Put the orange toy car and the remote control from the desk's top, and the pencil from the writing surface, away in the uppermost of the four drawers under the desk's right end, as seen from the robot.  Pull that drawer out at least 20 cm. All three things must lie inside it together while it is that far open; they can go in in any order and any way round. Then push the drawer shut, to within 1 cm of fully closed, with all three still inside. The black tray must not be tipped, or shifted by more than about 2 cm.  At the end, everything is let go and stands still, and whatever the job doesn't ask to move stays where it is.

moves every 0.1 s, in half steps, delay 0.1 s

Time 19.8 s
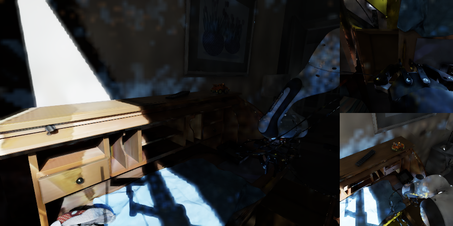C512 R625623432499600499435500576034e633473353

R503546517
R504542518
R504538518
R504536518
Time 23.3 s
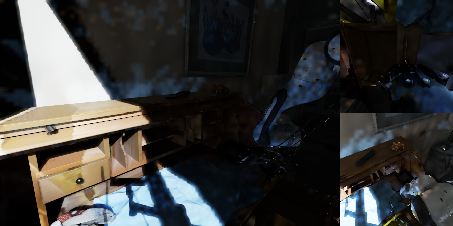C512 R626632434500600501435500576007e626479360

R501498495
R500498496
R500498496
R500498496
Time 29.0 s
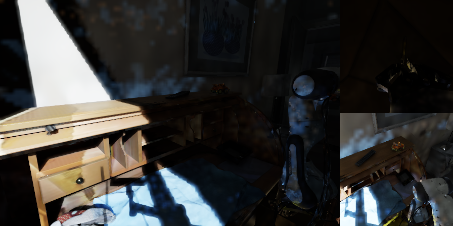C512 R633672416499599514403496523022e634507392

hold
R498494501
R500494500
R500494500
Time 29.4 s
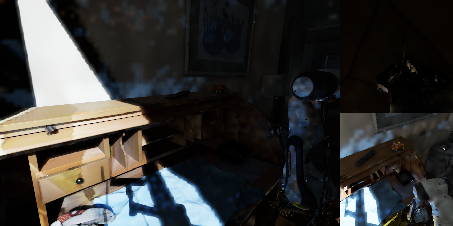C512 R633673417499599515403496524022e634508393

R500494500
R500494500
R499494498
R499494498
R499494498
R499494498
R499494498
R501496497
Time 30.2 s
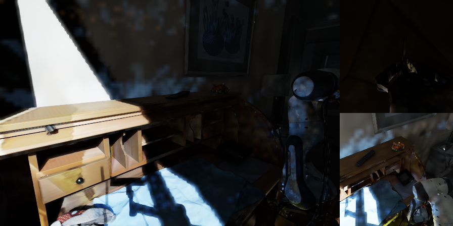C512 R633672417499599515403495524022e634508392

R501498495
R503498493
R503500493
R502500496
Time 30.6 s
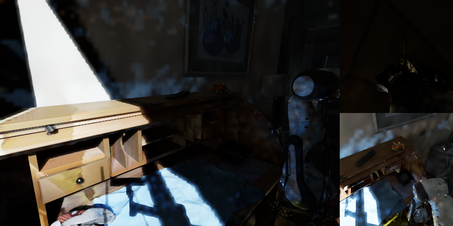C512 R633672417499599515403495524022e634508392

hold
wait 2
R518488480496494498500
R538476458494488494500
R538474455494488494500
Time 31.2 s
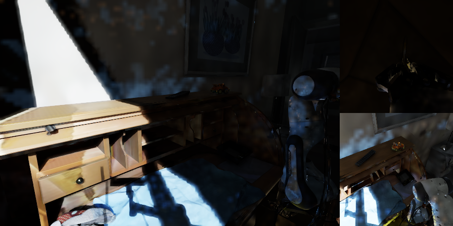C512 R634672415499599514403496522022e634507392

R542442446492482495500
R539414441491476496500
R516376457492478498500
R493348476494482501500
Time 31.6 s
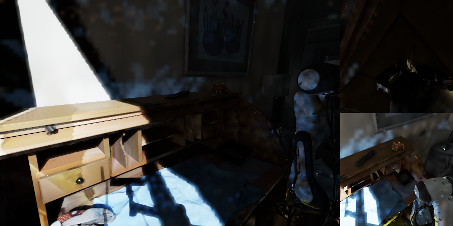C512 R640665408502599510401500514022e637499387

R466330502498486504506
R451324516500490504506
R443324525503492505512
R440330532505496504508
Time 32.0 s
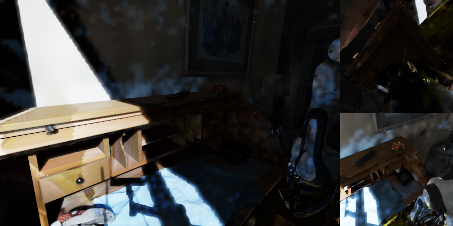C512 R636645408501600508400500508029e642479368

R437336536507500503513
R437342539508502505507
R435346544509504504513
R435348551509504504508
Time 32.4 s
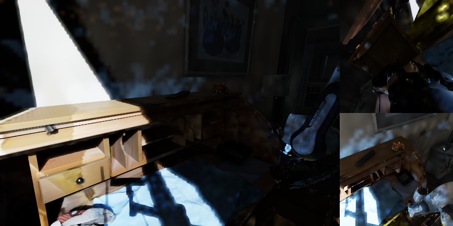C512 R626622412498600509400498506044e649467343

R435350558510504501513
R433352562510506501507
R429356564511506498513
R427358565511506498508
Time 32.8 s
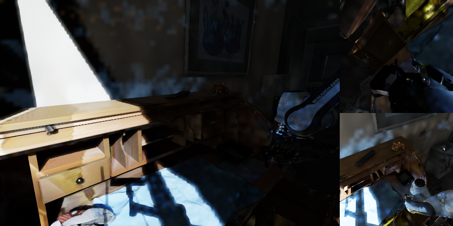C512 R615600418496599513400495507059e656464327

R424360567512506497513
R422362568512508497507
R420366568511508495521
R420368568513508494516
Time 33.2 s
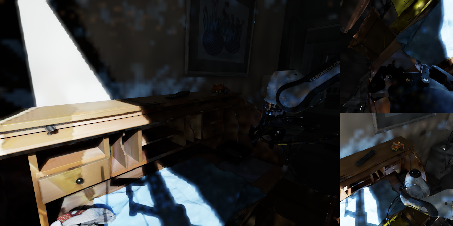C512 R603580424494598517401493508074e659464320

R416370570515508493514
R414372571515508493500
R409374570516508492500
R403378571515508491500
